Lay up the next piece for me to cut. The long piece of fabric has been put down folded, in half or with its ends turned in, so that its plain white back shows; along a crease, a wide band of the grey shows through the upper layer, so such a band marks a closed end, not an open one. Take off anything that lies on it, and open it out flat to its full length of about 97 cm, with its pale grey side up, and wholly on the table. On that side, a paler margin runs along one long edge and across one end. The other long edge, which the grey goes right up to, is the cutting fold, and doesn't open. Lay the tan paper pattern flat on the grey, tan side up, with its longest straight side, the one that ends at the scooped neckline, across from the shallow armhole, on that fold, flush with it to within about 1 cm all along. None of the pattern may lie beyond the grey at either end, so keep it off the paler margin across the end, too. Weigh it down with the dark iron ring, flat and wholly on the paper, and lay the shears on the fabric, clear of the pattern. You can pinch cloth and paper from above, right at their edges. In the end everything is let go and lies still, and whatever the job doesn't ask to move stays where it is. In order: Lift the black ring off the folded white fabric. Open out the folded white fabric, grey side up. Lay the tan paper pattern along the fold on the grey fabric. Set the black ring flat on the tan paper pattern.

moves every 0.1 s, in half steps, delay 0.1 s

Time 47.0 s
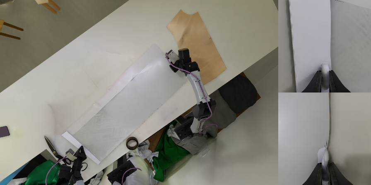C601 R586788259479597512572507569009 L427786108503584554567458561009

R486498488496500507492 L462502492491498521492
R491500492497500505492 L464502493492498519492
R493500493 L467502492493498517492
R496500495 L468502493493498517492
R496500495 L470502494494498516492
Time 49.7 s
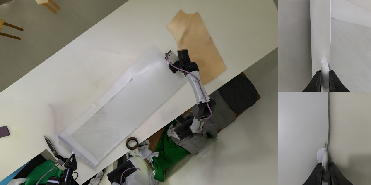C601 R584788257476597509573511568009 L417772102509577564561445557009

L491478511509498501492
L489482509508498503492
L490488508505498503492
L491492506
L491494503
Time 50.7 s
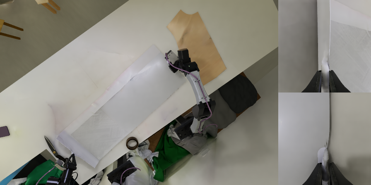C601 R584788258476597510572510569009 L417770104510574566559442556009

L497496501
L496496499
L497496501
L497496501
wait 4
L506498502502502497492
L518500502506502487492
L524502504508502481492
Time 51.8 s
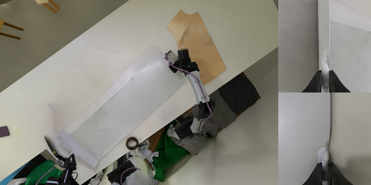C601 R584788258476597510571510570009 L416769104510574567559442556009

L524504504507502483492
L522508503504502486492
L519514501502502487492
L516514498501502488492
L516516498501502488492
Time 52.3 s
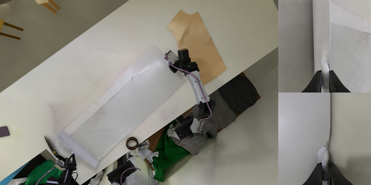C601 R584788258476597510571510570009 L417767105512571569558438554009

L516516498499502490492
L511516498499502490492
L509516497498502492492
L509514497497500493492
L508508496
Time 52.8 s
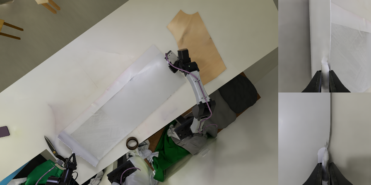C601 R584788258476597509571511570009 L418768105515570570557436552009

L506506494
L506506494
L506506494
L506506494
L506506494
L505506496
L505506496
L505504496
L503504495
L502502497
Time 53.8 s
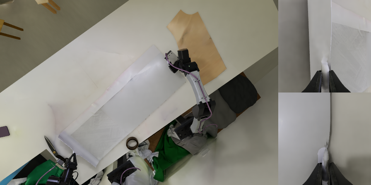C601 R584788258476597509571511570009 L419769105516570570556436552009

hold
hold
hold
hold
hold
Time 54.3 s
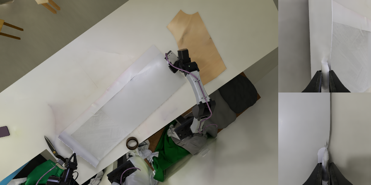C601 R584788258476597509571511570009 L419769105515571569556436553009

hold
hold
hold
hold
hold
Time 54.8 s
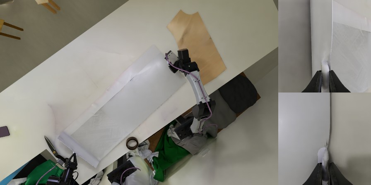C601 R584788258476597509571511570009 L419770105515571569555436553009

hold
hold
hold
hold
hold
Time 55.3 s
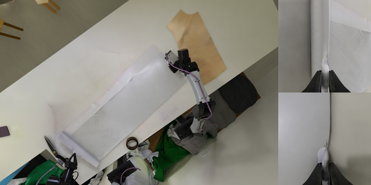C601 R584788258476597509571511569009 L419770105516571569554436554009

hold
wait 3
L473506494497502508492
L451516487491500513492
L430526479484498521492
L416538478482498524492
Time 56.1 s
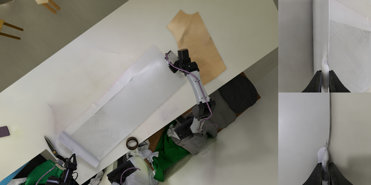C601 R584788258476597509571511569009 L417769104514573567556439555009

L427552483476498529492
L440560489472498534492
L456546494478498529492
L464544500480498530492
L468536505481500528492
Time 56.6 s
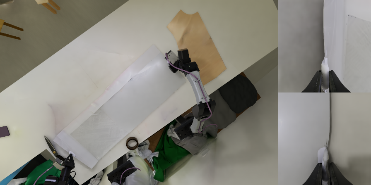C601 R584788258476597509572511569009 L410778099504584555562455564009

L471534507482500531492
L471518507488500526492
L471510507491500525492
L470506509492502526492
L473510511491502525492
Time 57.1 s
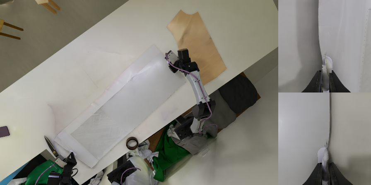C601 R584788258476597510572511569009 L410784098496589545565468569009

L475512512492502523492
L474512514492502523492
L476508515494502523492
L476500515498502518492
L477494516502502516492
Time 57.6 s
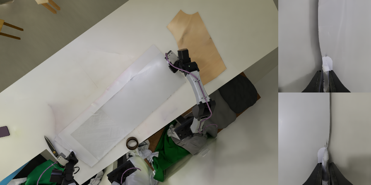C601 R584788258476597510572511569009 L409788097489592538567479571009

L477494516503502514492
L476494515504502512492
L476492515504502512492
L477492513504502512492
L477492513504502512492
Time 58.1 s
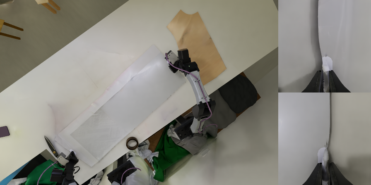C601 R584788258476597510572511569009 L409788098488592537568480571009

L479494513505502511492
L482494509503502509492
L483494508504502508492
L487496506504502505492
L489498502
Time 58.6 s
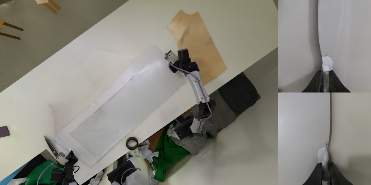C601 R584788258476597509572511569009 L408788099485592538569482570009

L492498502
L494498501
L496500502
hold
hold
